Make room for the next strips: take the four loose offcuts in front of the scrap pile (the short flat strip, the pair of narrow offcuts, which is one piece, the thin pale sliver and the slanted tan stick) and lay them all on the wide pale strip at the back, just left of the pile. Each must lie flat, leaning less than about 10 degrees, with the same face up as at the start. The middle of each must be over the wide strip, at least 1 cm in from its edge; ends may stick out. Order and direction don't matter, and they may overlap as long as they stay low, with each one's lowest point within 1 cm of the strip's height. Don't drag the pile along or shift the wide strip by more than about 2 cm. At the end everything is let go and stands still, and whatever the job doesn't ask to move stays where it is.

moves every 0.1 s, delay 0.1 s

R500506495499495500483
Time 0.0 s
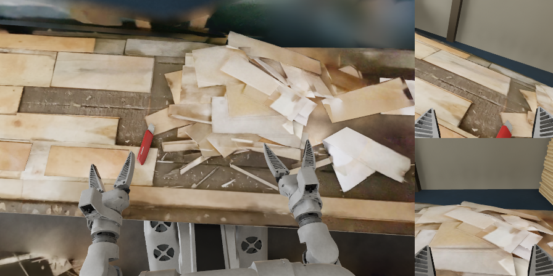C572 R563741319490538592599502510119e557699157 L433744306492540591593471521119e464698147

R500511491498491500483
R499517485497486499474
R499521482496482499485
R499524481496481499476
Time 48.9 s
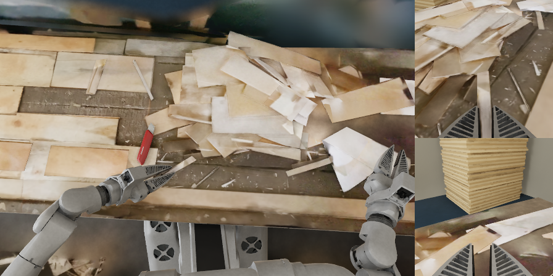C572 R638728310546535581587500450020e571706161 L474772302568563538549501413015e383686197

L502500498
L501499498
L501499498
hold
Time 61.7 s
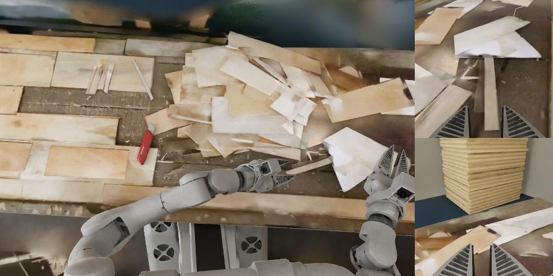C572 R638728310546535581587500450020e571706161 L575781305577559523529500404039e430728259

L503502498
L502500499
L502499499
hold
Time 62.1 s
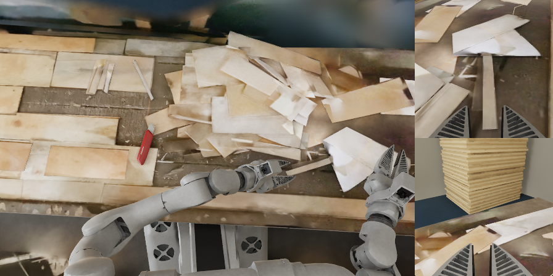C572 R638728310546535581587500450020e571706161 L576782305577559523528500404039e430728259

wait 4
L502500500501501500495
L504501501501501500495
L505501501500500499491
L505500501500500499491
L505501500500500500494
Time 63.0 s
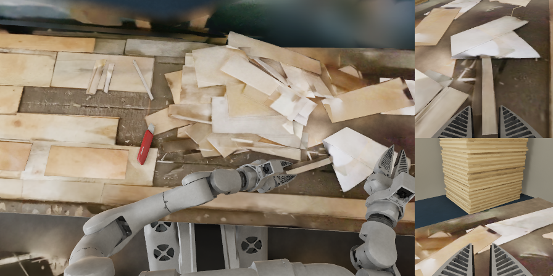C572 R638728310546535581587500450020e571706161 L577782305578559523528501404029e431728260

L506502499
L505502500
L504503501
L504504502
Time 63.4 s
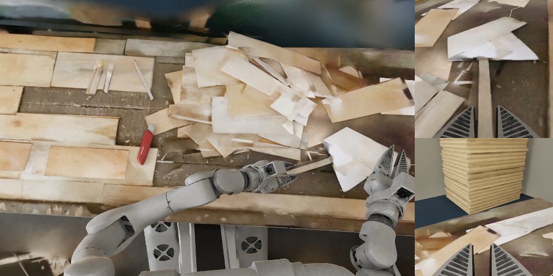C572 R638728310546535581587500450020e571706161 L580782304578558522527500404025e433728260

L503504502
L503504502
L501503502
L500502502
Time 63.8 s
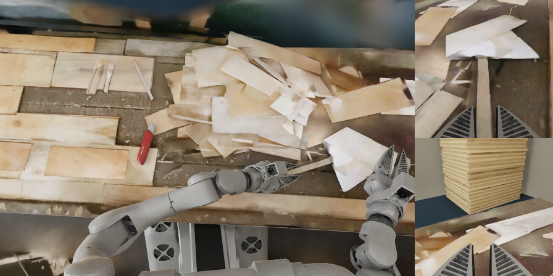C572 R638728310546535581587500450020e571706161 L581784304578559522527500404025e435728261

L500502502
L500503502
L499503501
L500500500
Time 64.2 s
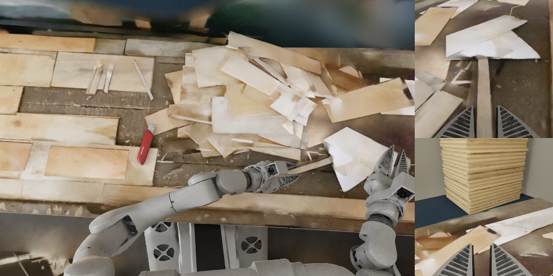C572 R638728310546535581587500450020e571706161 L581784305578558522527500404025e435728261

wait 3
L499503500500500500495
L499503500500500500495
L499502500500500500491
L499502501500500500491
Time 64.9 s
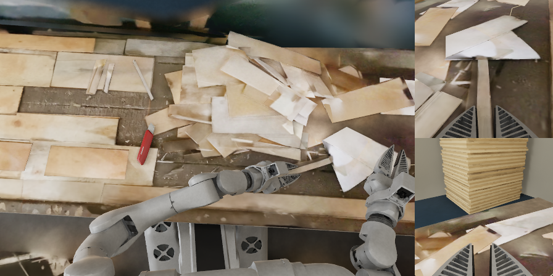C572 R638728310546535581587500450020e571706161 L582784305578558522527500404021e435728261

L499502501500500500491
L499502500500500500493
L499502500500500500495
L499502500500500500495
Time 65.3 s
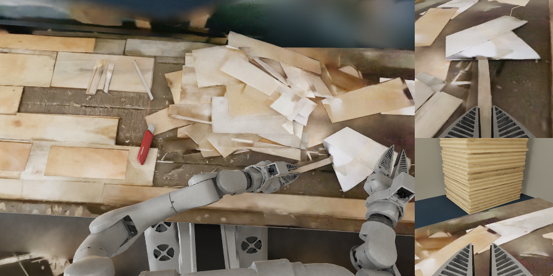C572 R638728310546535581587500450020e571706161 L582784305578558522527500404014e435728261

L499502500500500500505
hold
hold
hold
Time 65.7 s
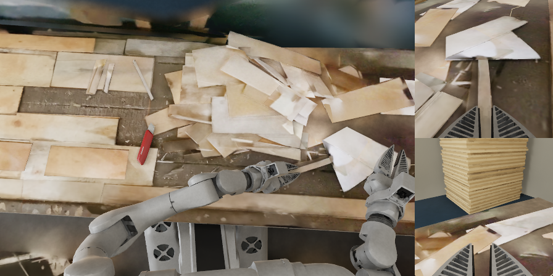C572 R638728310546535581587500450020e571706161 L582784305579558522527501404014e436728261

L500494500498500505507
L501487500497500509500
L501482501497500511500
L502478502497500510500
L490483498498500506500
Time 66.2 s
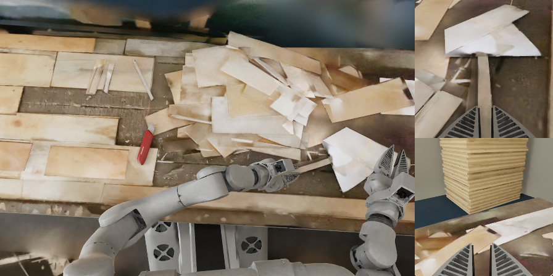C572 R638728310546535581587500450020e571706161 L581782304570568520527500404014e441726265

L479489494
L482497495
L482501494
L482499493e481496500
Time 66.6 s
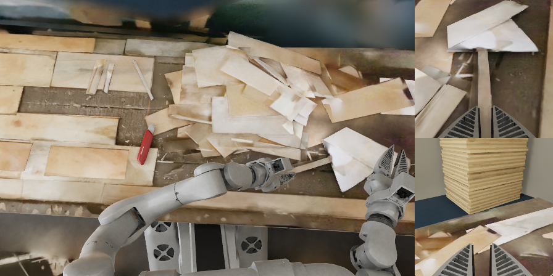C572 R638728310546535581587500450020e571706161 L575778303568571519527500404014e440725266

L481500494e479495501
L489498501
L494486500503500494500
L494473499504500487500
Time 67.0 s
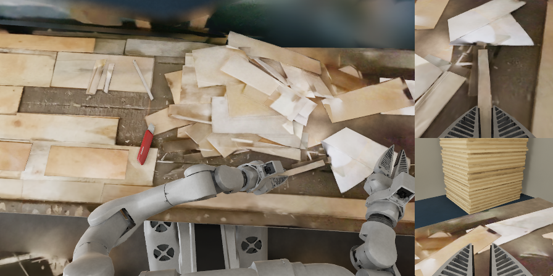C572 R638728310546535581587500450020e571706161 L569778301569570519527500404014e433725265

L494482498503500491500
L496495499501500497500
L500498499
L501498499
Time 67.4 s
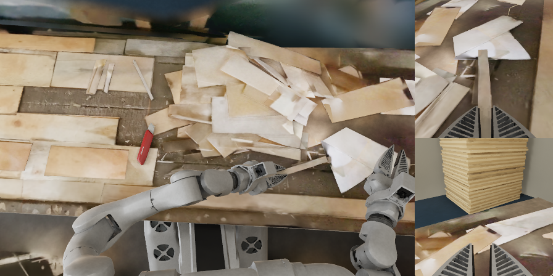C572 R638728310546535581587500450020e571706161 L567772301575563521527501404014e425724261

L502498499
L502498499
L502498499
L501499499
hold
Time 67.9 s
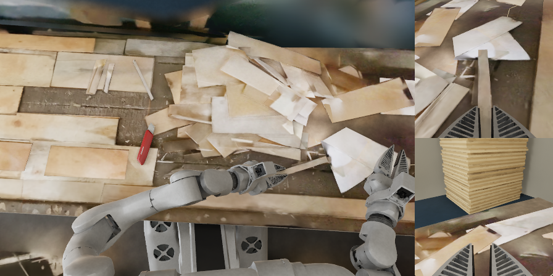C572 R638728310546535581587500450020e571706161 L568772301575563521527501404014e425724261

L494495503500498500500
L487491507500497500500
L476491512500495501500
L469491515500494501500
L466494516499493501500
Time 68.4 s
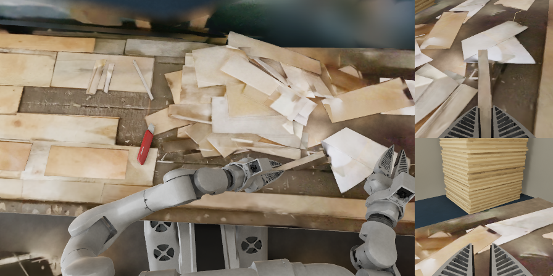C572 R638728310546535581587500450020e571706161 L562767304575562525531501405014e421724259

L466497515499493501500
L466500515500493501500e476491489
L465501515500493501500e475489489
L464499519500492500500
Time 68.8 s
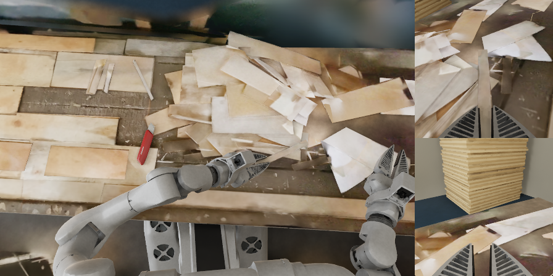C572 R638728310546535581587500450020e571706161 L550765310572562531540500408014e413722254

L465500518500492500500
L466502515500493501500
L466502515500493501500
L466502516500493500500
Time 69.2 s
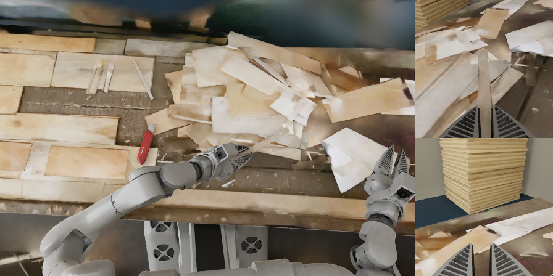C572 R638728310546535581587500450020e571706161 L537764318569562539549500413014e405719249

L466502516500493500500e480486487
L467502515499493500500e481486489
L465502518500493501500
L465503517500493501500
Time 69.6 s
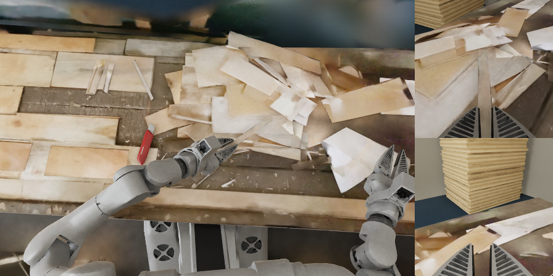C572 R638728310546535581587500450020e571706161 L524764324565561545557500418014e398715243

L465503516500493500500
L466503516500492500500
L467504515499493500500
L466504516499493500500
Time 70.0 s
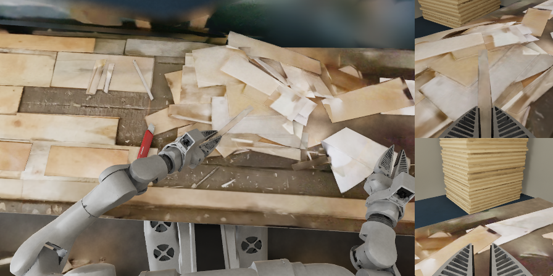C572 R638728310546535581587500450020e571706161 L511764332560561551564501424014e394711238

L465503516499493500500
L467503514499493500500
L467503515500493501500e496497487
L467503515500493501500e497498487
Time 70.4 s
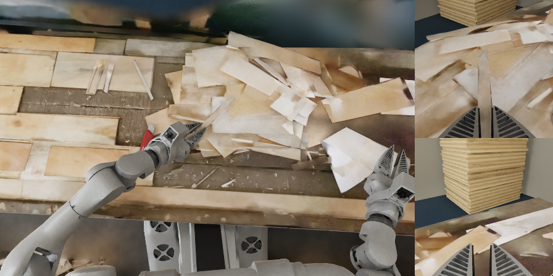C572 R638728310546535581587500450020e571706161 L498764339555561557572501430014e390708233

L467504514499493500500
L467504515499493500500
L467503515499493500500
L467502515500493500500
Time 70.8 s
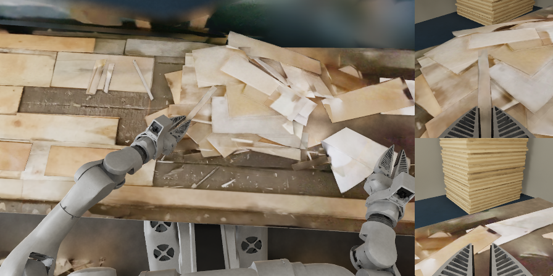C572 R638728310546535581587500450020e571706161 L487764345550561562577501437014e389707230

L467502516500493500500
L467503516499493500500
L466501516500493500500
L466501516500493500500
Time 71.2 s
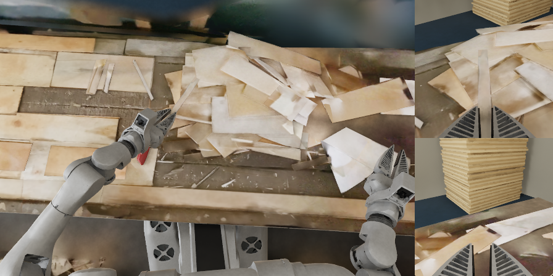C572 R638728310546535581587500450020e571706161 L473764352543561567584501445014e388705227

L467502516500493499500e501503495
L467501517500493499500e502504497
L467502516499493500500
L466501516500493500500
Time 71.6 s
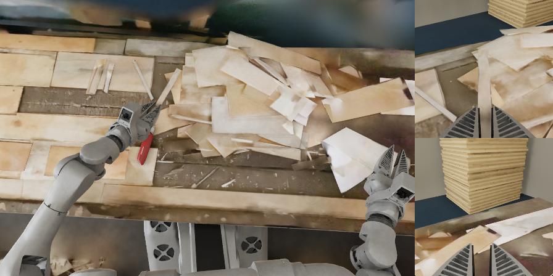C572 R638728310546535581587500450020e571706161 L460764359537561570588500453014e388705226

L466500517500493500500
L467500518500493500500
L467499519500493500500
L465499519501492500500
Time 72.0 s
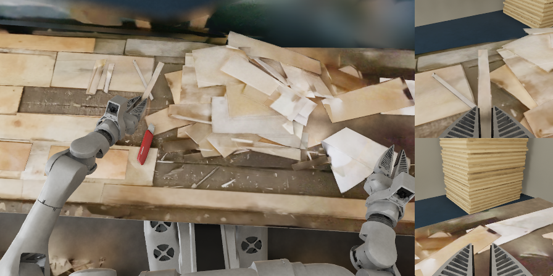C572 R638728310546535581587500450020e571706161 L447765365530561573592500461014e388705226

L465500518501492500500
L465503519501492500500
L464504520501493500500
L467509518500493500500
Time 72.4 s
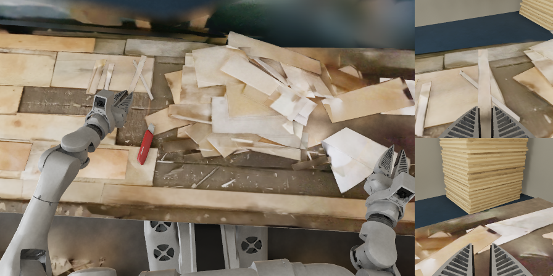C572 R638728310546535581587500450020e571706161 L434767372523561576596500471014e388706227

L471515516500494500500e506509507
L477518514501495500500e507511506
L485518510501496499500
L489516508
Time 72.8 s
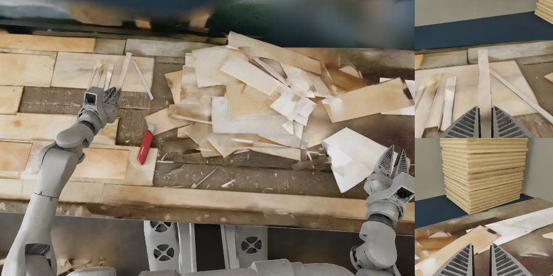C572 R638728310546535581587500450020e571706161 L424772377517560578597501478014e390708229

L493508506
L494506504500498500500
L495508504
L495510504
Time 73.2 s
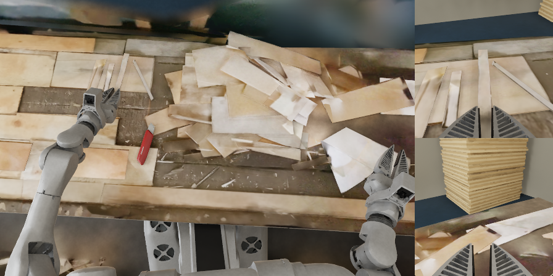C572 R638728310546535581587500450020e571706161 L421778379516560578598500480014e391710230

L495506504
L496504503
L497504503
L498504503500499500500
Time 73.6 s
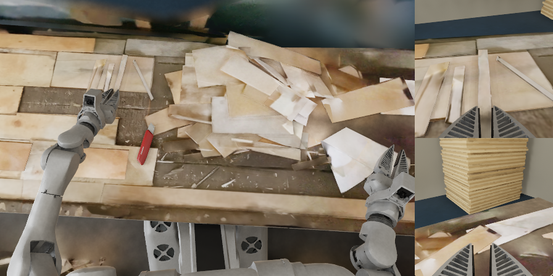C572 R638728310546535581587500450020e571706161 L420781379515560578598500481014e392710231

L498504503
L496504503
L496502502
hold
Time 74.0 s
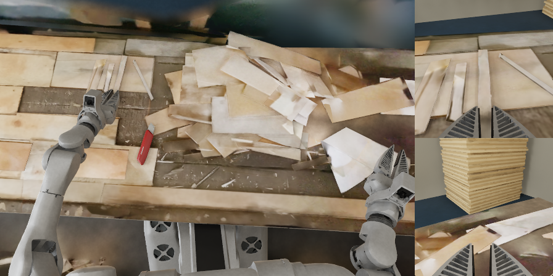C572 R638728310546535581587500450020e571706161 L419783380515561578598500482014e392711232

hold
hold
hold
L500500501500499500515
L500500501500499500515
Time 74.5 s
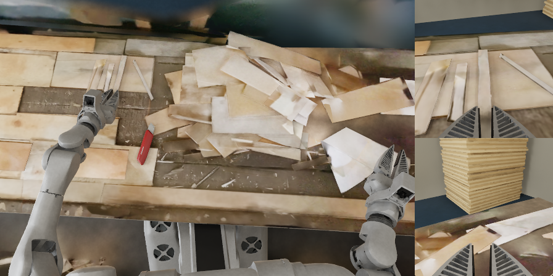C572 R638728310546535581587500450020e571706161 L419783380515560578598500482016e392711232

L500500500500500500510
hold
hold
hold
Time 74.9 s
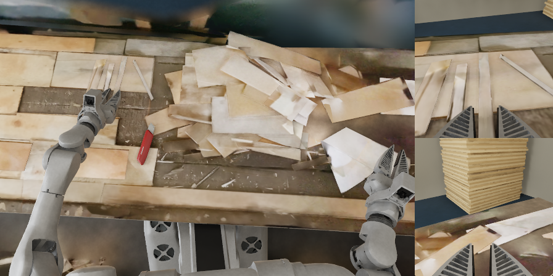C572 R638728310546535581587500450020e571706161 L419783380514560578598500482027e392711232

hold
L500495498
L499489496
L496477488500499500505
L495469481500499501505
L496468476499500501505
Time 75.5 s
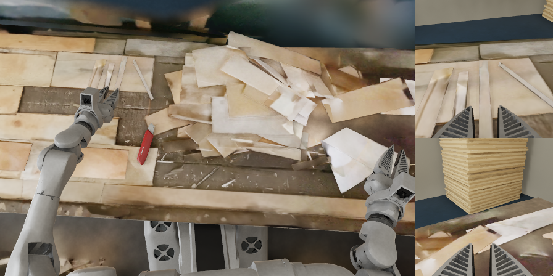C572 R638728310546535581587500450020e571706161 L418775378514559579598500482030e391709229

L497470474
L496471473
L497472472
L497479475499500501505
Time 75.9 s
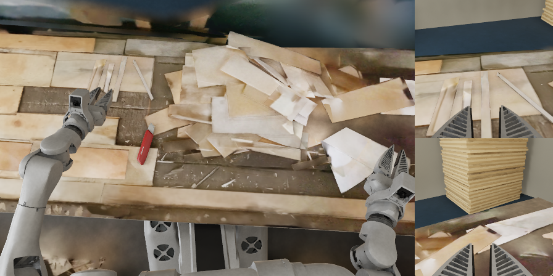C572 R638728310546535581587500450020e571706161 L417760370514559579598500482033e387704220

L498484478499500501505
L499494486
L499501494e502504497
L499503498e502504500
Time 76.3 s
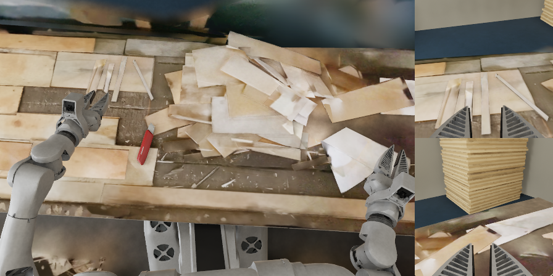C572 R638728310546535581587500450020e571706161 L416754363514560579598501482037e386702215

hold
L499498500
L500498500
hold
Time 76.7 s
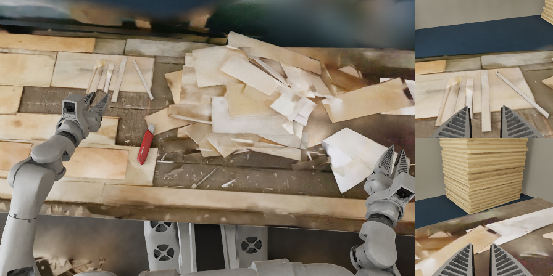C572 R638728310546535581587500450020e571706161 L416755363514560579598501482037e387703215

hold
hold
hold
hold
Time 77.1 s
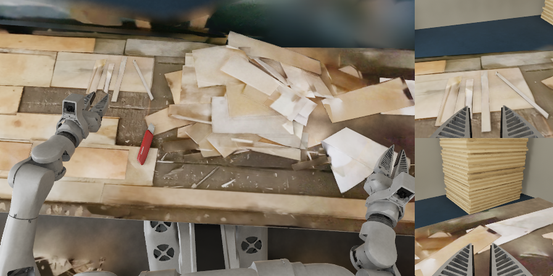C572 R638728310546535581587500450020e571706161 L416755363514560579598501482037e387703215

hold
hold
hold
hold
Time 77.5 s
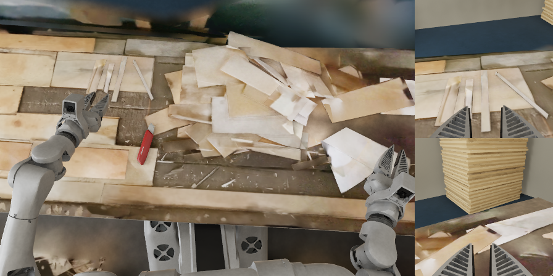C572 R638728310546535581587500450020e571706161 L416755363514560579598501482037e387703215

hold
hold
hold
hold
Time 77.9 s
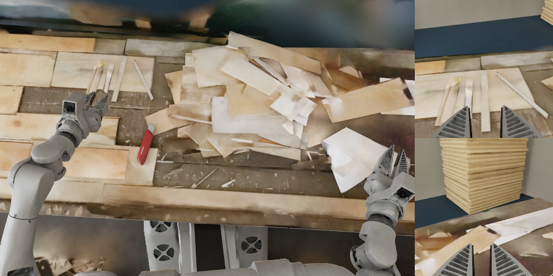C572 R638728310546535581587500450020e571706161 L416755363514560579598501482037e387703215

done
